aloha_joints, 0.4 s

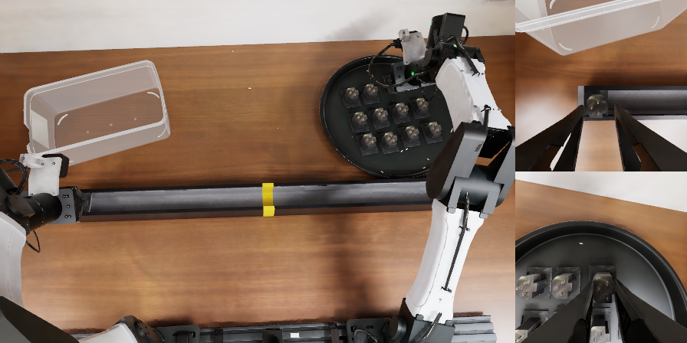R joints -12 145 127 -43 -9 -20, 595 -348 55, 49 7 -87, 17 -98 2, 29. L joints 35 86 54 -36 16 33, 291 407 101, 46 -1 -89, 1 -100 2, 39. Camera 66 24 792, 36 -1 -93, -4 -100 -1
[0.619, 1.493, 0.935, -0.624, 0.285, 0.579, 0.42, -0.213, 2.538, 2.216, -0.754, -0.161, -0.354, 0.31]

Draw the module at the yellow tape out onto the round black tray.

[0.619, 1.482, 0.931, -0.607, 0.296, 0.587, 0.42, -0.215, 2.554, 2.193, -0.735, -0.182, -0.345, 0.19]
